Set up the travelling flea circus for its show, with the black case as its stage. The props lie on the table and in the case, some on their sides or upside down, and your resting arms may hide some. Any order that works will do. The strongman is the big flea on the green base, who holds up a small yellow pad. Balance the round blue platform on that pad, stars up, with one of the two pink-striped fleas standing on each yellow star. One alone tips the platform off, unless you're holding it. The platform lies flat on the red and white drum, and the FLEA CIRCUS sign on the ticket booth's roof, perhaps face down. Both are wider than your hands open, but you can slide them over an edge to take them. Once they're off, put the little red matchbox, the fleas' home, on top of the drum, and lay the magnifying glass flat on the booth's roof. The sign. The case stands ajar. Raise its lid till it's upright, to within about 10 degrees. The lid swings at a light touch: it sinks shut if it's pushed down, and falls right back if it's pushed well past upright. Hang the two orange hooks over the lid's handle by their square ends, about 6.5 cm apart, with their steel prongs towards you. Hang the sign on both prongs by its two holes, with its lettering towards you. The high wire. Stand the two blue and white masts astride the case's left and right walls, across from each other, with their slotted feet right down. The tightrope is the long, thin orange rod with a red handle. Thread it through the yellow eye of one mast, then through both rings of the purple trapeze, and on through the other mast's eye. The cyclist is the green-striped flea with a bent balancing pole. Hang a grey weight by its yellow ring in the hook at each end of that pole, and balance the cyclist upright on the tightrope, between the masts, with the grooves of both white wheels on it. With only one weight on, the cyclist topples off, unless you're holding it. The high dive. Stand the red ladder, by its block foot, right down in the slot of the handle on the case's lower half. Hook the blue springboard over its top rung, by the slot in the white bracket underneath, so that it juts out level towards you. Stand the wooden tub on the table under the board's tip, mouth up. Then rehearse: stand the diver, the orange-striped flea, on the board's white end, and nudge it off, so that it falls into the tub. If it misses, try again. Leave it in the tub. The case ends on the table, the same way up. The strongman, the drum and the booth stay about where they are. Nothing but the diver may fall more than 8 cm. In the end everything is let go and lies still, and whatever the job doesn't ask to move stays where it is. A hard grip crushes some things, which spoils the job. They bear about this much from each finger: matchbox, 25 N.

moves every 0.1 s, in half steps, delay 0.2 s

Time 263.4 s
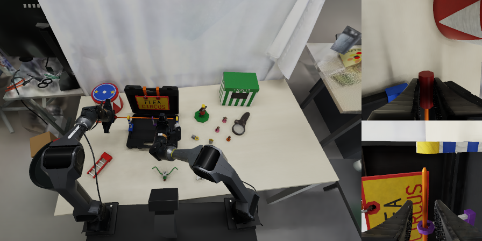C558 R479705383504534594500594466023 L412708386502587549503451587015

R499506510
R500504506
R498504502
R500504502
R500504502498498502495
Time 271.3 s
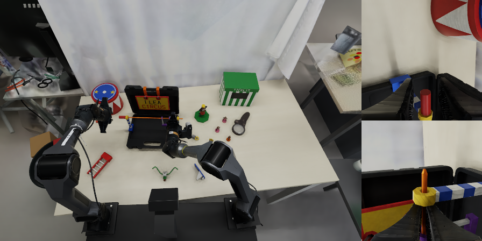C558 R491707385502536593500593464005 L412699381502587550503450587028

R494500500500500500496
R494502500500500500493
R494502500
R494500500
R496502498
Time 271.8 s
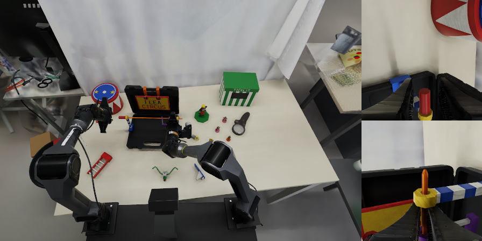C558 R491707385502536593499593465008 L412699381502587550503450587028

R496502498
hold
R500502500500500500507
R502502500500500500507
hold
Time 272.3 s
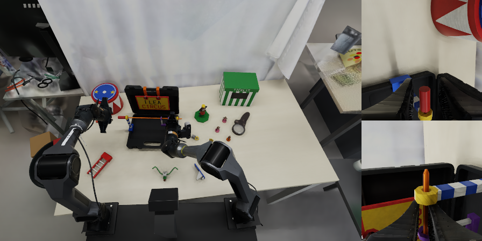C558 R490707385501535593499593465011 L412699381502587550503450587028

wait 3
R502502498
R502500498
R501498488
R501494478
R500490468
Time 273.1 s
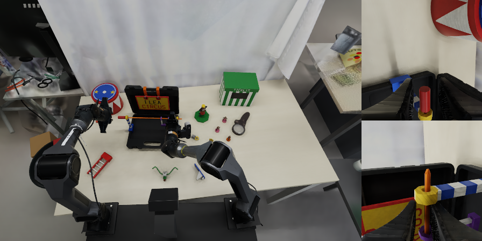C558 R490707385502535594499594465016 L412699381502587549503450587028

R500484468
R501484472
R501486476
R503488478
R503490482
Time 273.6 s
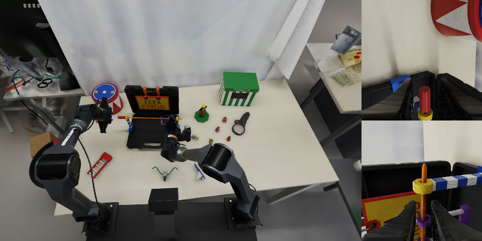C558 R490706380501535594500594465016 L412699381502587549503450587028

R503490482
R501490482
R501490484
R503492490
R504494494
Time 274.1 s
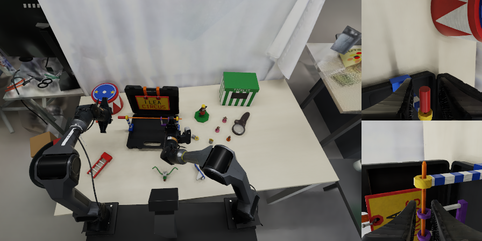C558 R490705377501535594500594465016 L412699381502587549503450587028

R504496496
R502496496
R502496496
R502496496
hold
hold
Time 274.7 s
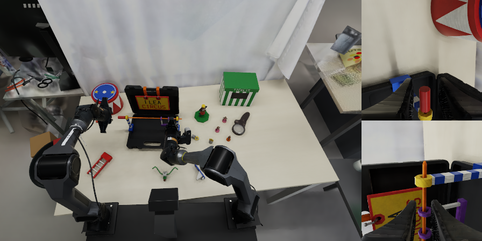C558 R490704376501535594499594465016 L412699381502587549503450587028

hold
hold
R508502492496500504505
R519504485491498510505
R536510468483494519511
R547516452474490529509
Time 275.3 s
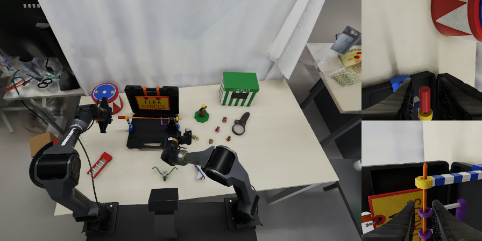C558 R491703375502536593499593464019 L412699381502587549503450587028

R532516462479490525505
R534516462479490527510
R538516456476488529509
R534514462479490525505
R536514458477490527507
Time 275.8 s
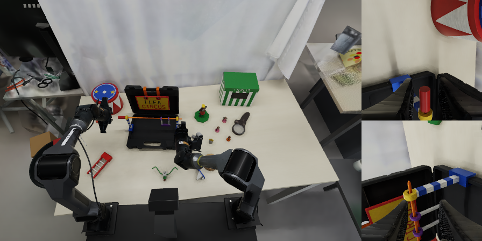C558 R500705366491547588487587452034 L412699381502587549503450587028

R541516452474488531506
R534514458479490525500
R532518460475490527500
R532518458470490528500
R519526479460492530500
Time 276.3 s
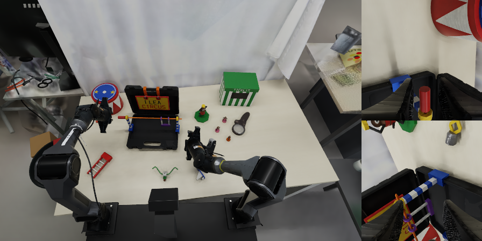C558 R510707357477557579475575439042 L412699381502587549503450587028

R498534500455494526500
R487538523451496519500
R484538539451498517500
R496540544449502513500
R506542542447504511500
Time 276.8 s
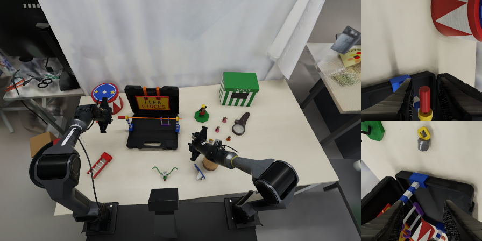C558 R513711356464570562465552422042 L412699381502587549503450587028

R526544535444508507500
R539544528448508503500
R533534516460506502500
R532528510468506500500
R530522508472506500500
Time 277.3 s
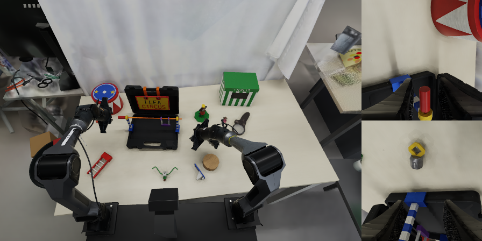C558 R516718365461584539459522412042 L412699381502587549503450587028

R528520505474506501500
R526518503476506501500
R522516501480504499500
R518514501482504499500
R516512501484504499500
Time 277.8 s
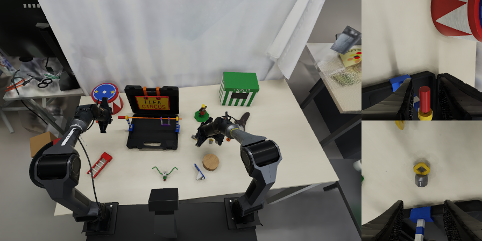C558 R521721368462588529456510411042 L412699381502587549503450587028

R518512501484504501500
R520512501484506501500
R514510499486504499500
R508508496488502499500
R506508496490502499500
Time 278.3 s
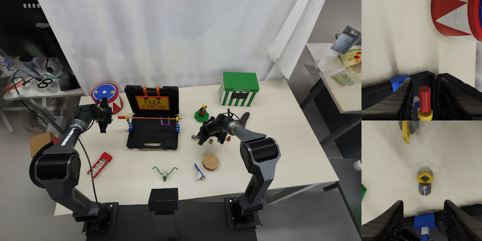C558 R524722369463590524455505411042 L412699381502587549503450587028

R504508496492502502500
R504506496492502502500
R504506496494502500500
R502504496
hold
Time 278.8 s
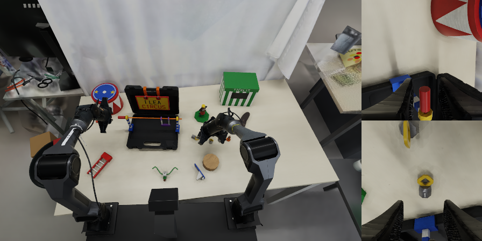C558 R525723369463591521455503411042 L412699381502587549503450587028

hold
hold
hold
R498508500
R494518502498500500500
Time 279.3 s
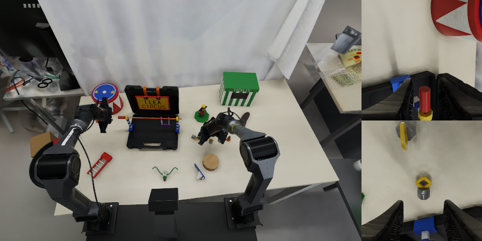C558 R525723368464591520454501411042 L412699381502587549503450587028

R490534503
R486544505498498502500
R488534507
R485530509
R485526511
R485524511
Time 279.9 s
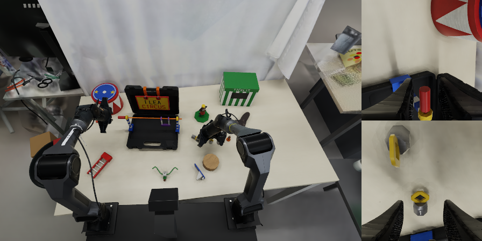C558 R524731368463592516454497411042 L412699381502587549503450587028

R485520509
R485516509
R485514509
R487512509
R487512509
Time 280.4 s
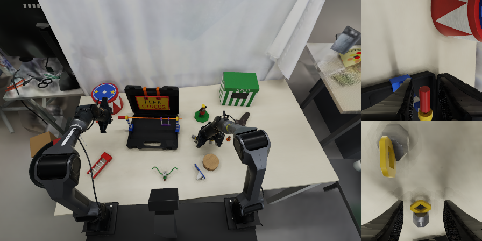C558 R523735369463592516454497411042 L412699381502587549503450587028

R489510511
R489506509
R492502508
R492500506
R494500506
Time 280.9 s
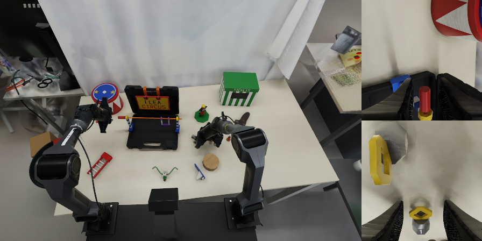C558 R522738369463592516454497411042 L412699381502587549503450587028

R494500506504500500471
R494500506504500500471
R496500504502500500484
R498500502502500500491
R498500500500500500491
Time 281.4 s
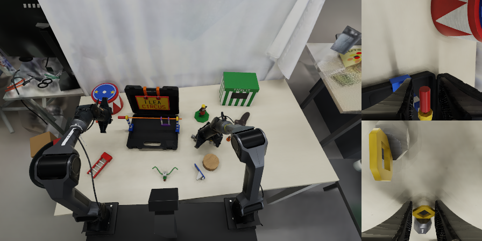C558 R521738370463591517454498411023 L412699381502587549503450587028

R500500500500500500491
hold
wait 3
R500490500 L509496484500504502500
R500480500 L518494469500510506500
R500466500502498500490 L529488445500516508500
